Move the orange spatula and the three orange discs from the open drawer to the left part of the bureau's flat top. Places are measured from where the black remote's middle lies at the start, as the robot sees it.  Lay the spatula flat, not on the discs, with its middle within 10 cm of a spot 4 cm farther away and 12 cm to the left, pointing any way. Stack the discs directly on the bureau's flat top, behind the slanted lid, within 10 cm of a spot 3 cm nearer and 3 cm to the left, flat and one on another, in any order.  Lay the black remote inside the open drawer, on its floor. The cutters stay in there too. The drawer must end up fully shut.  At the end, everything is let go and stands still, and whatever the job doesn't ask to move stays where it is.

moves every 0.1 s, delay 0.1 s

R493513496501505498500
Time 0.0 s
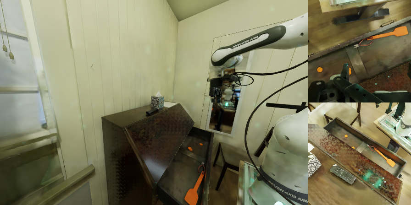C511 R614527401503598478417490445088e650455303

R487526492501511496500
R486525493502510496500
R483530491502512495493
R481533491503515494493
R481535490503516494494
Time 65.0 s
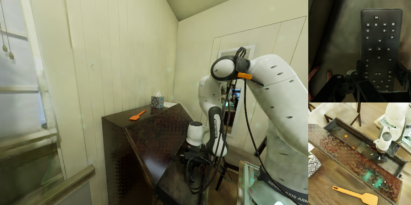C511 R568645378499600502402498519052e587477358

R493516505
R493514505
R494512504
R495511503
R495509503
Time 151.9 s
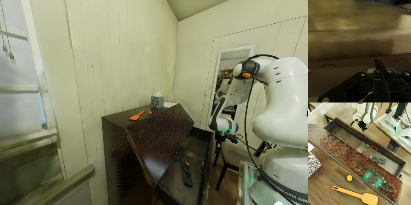C511 R645640416493599492442489419000e642473374

R499504497
R499502497
R499501497
R499501497
R500501496
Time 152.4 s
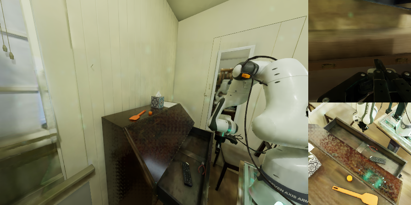C511 R644641416492599493442489419000e643474375

R500500496
R500500496
R499499497
R499499498
R499499499
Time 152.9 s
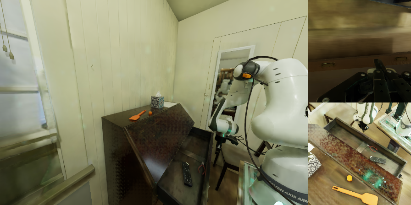C511 R644642415491599493442489419000e644474375

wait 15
R493499503501500501500
R486499508502500503500
R479499513503500504500
R476499516504500505500
R473500521504501506500
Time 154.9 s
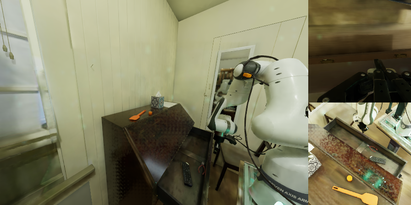C511 R639641417489599495443490419000e644474375

R470501526505501507500
R463503532506501509500
R455504538507500510500
R456505538506500509500
R454506540506500510500
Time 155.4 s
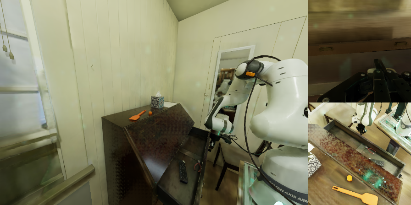C511 R629640423482598501442490419000e647475375

R453506541506500510500
R457507538506501510500
R455507539506501510500
R453507540506501510500
R457507538506501510500
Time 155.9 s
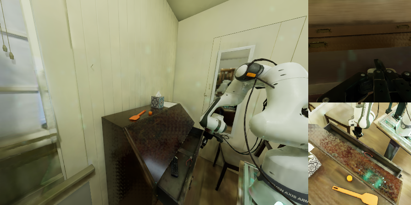C511 R616639433474596506443490418000e649480379

R455507539506501510500
R456507538506502511500
R458507536505502510500
R465506531504502509500
R469506529504502508500
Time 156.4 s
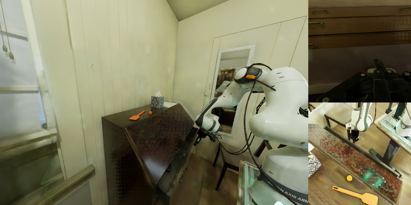C511 R604640441467594511444490417000e651485383

R473505526503502507500
R475504525503502507500
R478504523503502507500
R479503522503502506500
R482503520503502506500
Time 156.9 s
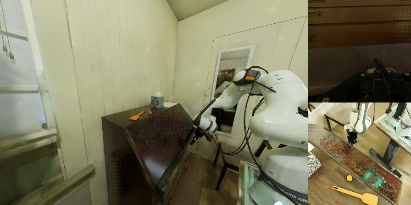C511 R599640445464592513444490417000e652488385

R482503520502502505500
R482503520502501505500
R482503520502501504500
R483503519502501504500
R485503518501501504500
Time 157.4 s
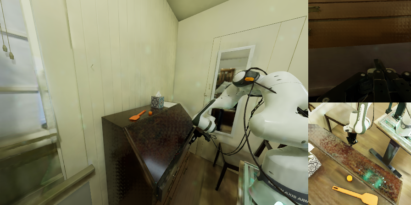C511 R597641446462592514444490417000e652490386

R486502517501501503500
R487502516501501503500
R488502515501501503500
R488502515501501503500
R489502514501501503500
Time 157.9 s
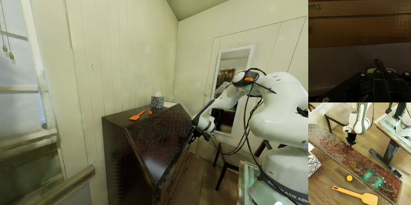C511 R595641448462591515444490417000e652491386

R492502511
R494501507
R497501504
R498500502
hold
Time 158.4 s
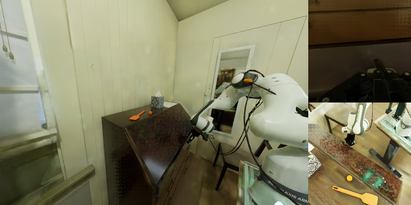C511 R593641450460590516444489418000e652493388

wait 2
R498500501
R496500502
R495500503
R494500504
R493500504
R493500504
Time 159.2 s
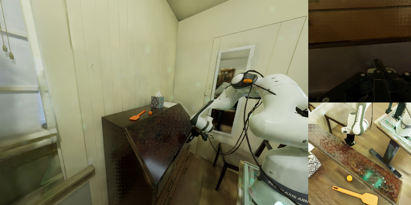C511 R592641451460590516444489418000e652493388

R494500504
R494500504
R494500503
R500500500500500500500
hold
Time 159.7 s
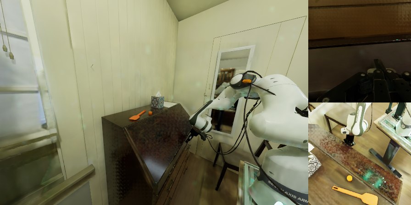C511 R590641453459590516444489418000e652493388

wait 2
R510495493
R520490486
R531477478500500500539
R542465469500499499539
R548453463500498498540
R549445458499497497540
R538458461498496496540
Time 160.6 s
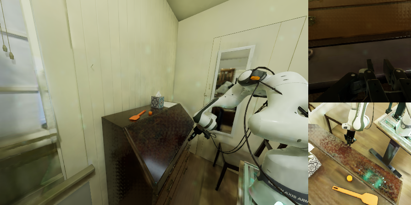C511 R599630450457588519441489420031e659487381

R527475465498496496540
R517490470498496495540
R510499475498496496537
R509501479498497497528
R510501482498497497518
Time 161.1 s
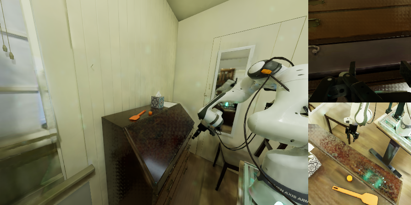C511 R603624446458589518442489419079e662479373

R511500485499498497508
R510500490499498498500
R508500494
R504500498
hold
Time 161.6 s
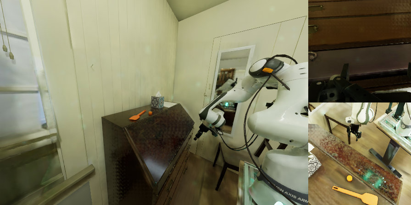C511 R606623441459590516444489418088e661477371

R499501502
R499501502
R499501502
R499501502
R499501502
R499501502
R499501502
R499501502
R499501502
R498501502
R498501502
R498501501
R498501501
R498501501
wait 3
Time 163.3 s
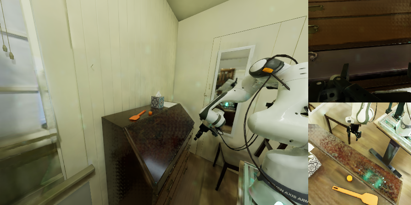C511 R606624442459590516444489418088e661477371

hold
hold
hold
hold
hold
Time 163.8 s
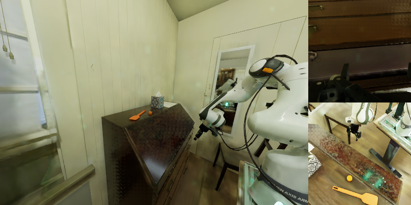C511 R606624442459590516444489418088e661477371

hold
hold
hold
hold
hold
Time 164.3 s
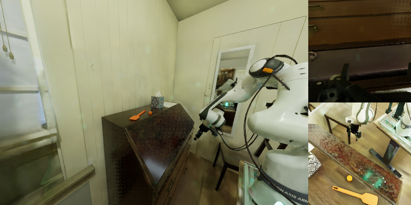C511 R606624442459590516444489418088e661477371

hold
hold
hold
hold
hold
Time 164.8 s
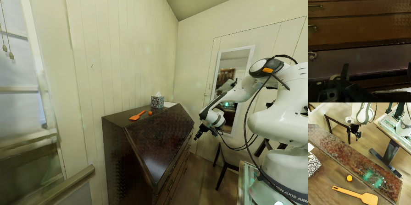C511 R606624442459590516444489418088e661477371

done
